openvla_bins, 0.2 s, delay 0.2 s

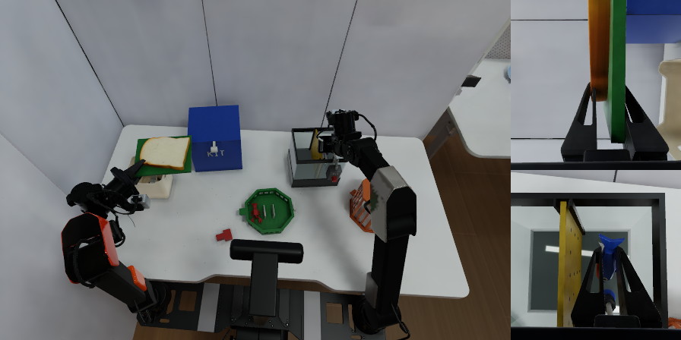R 244 -95 997, -4 -19 98, 100 -4 3, 13. L -323 -17 880, 55 -70 46, 0 55 83, 18. Camera 933, 0 -55 -84

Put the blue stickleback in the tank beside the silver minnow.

128 129 131 128 128 128 0 128 128 128 128 128 128 0
